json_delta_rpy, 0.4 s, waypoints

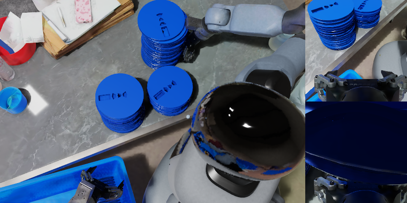R 331 -470 4, 38 20 -90, 49 -87 0, 103. L 282 132 156, 4 -62 -79, -100 -6 0, 103. Camera 84 186 1311, 16 -29 -94, -87 -50 0

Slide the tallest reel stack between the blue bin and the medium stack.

{"right": {"position": {"x": 57.0, "y": 33.8, "z": 0.8}, "rotation": {"roll": 0.0, "pitch": -0.2, "yaw": 7.2}}, "left": {"position": {"x": -0.1, "y": 0.0, "z": -0.1}, "rotation": {"roll": 0.0, "pitch": 0.0, "yaw": -0.1}}}
